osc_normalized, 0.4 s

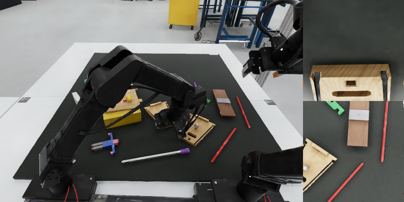R 240 -323 299, 53 1 -85, 2 -100 0, 90. L 284 -60 18, 35 17 -92, -43 90 0, 90. Camera -208 -4 563, 76 3 -65, 4 -100 0

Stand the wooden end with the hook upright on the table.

[0.000, 0.000, 0.000, 0.000, 0.000, 0.000, -1.00, 0.001, -0.002, -0.003, 0.000, 0.000, 0.000, -1.00]
